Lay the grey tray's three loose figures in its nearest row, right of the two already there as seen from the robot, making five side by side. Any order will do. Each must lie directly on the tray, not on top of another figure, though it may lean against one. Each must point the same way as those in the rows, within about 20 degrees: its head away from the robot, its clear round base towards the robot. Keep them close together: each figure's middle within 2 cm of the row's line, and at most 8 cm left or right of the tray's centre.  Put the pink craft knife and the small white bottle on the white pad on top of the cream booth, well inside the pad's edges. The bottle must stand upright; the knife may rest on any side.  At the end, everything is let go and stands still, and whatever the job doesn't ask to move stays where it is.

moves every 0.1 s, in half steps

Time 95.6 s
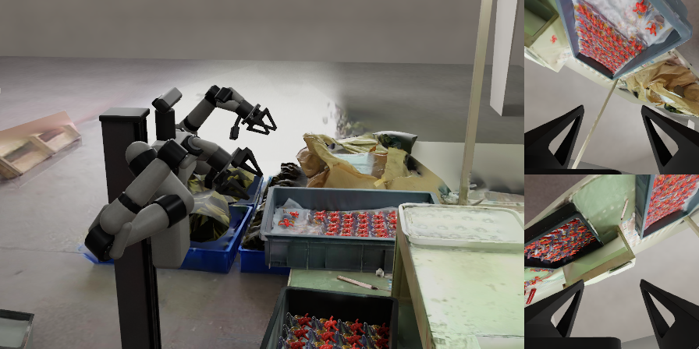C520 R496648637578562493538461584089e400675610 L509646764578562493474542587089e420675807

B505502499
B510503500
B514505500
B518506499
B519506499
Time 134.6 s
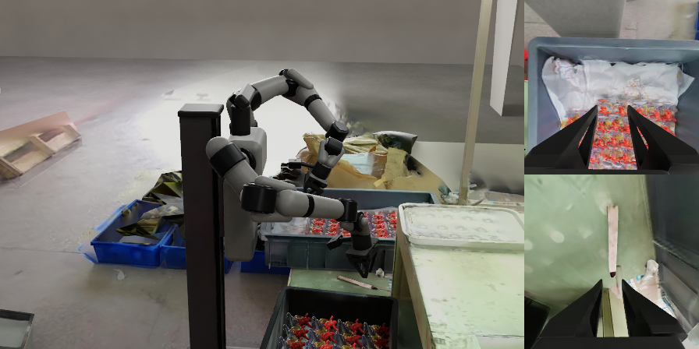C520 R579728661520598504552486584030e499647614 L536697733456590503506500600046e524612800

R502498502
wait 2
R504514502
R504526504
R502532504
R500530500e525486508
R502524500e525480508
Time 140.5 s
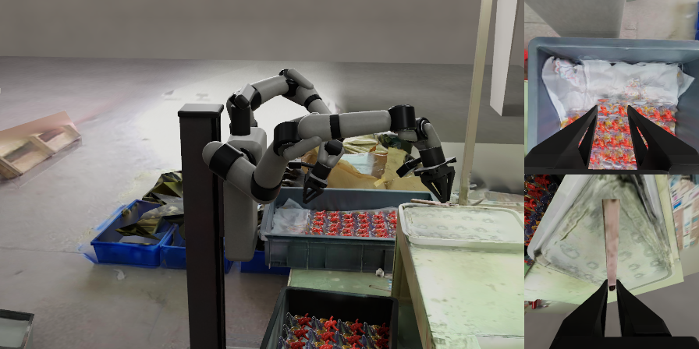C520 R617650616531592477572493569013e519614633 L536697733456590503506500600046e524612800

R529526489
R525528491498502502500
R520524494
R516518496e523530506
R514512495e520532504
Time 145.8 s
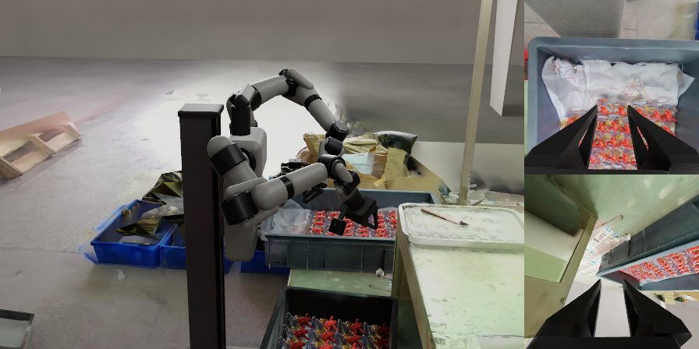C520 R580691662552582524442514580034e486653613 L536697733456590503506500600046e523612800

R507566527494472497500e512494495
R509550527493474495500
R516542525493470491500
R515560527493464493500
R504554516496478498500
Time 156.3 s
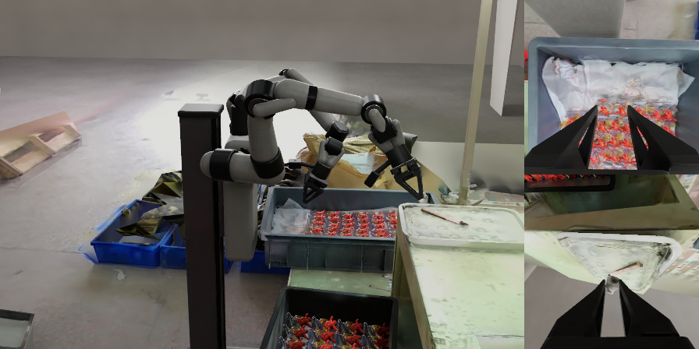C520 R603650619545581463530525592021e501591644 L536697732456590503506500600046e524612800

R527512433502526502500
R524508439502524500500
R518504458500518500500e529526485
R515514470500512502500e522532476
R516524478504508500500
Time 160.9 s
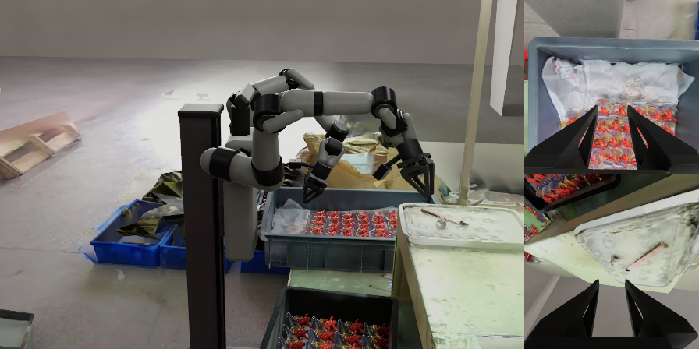C520 R605644612537582456547524585041e506598638 L536697732456590503506500600046e524612800

done
